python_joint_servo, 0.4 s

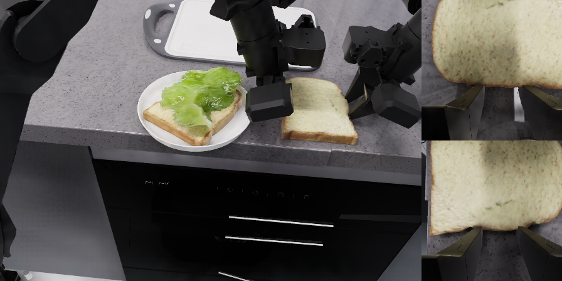R joints 6 97 73 -61 -23 -82, 309 -195 21, 3 39 -92, 100 -2 3, 35. L joints -46 120 104 -55 12 43, 307 -78 17, 7 -38 -92, -100 0 -8, 35. Camera -177 6 420, 69 3 -72, 8 -100 3
right.servo_j([0.101, 1.691, 1.270, -1.071, -0.394, -1.433])
right.gripper.move(0.035)
left.servo_j([-0.806, 2.102, 1.819, -0.959, 0.213, 0.748])
left.gripper.move(0.035)

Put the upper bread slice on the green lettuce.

right.servo_j([0.134, 1.680, 1.359, -1.161, -0.394, -1.398])
left.servo_j([-0.790, 2.072, 1.874, -1.048, 0.223, 0.766])
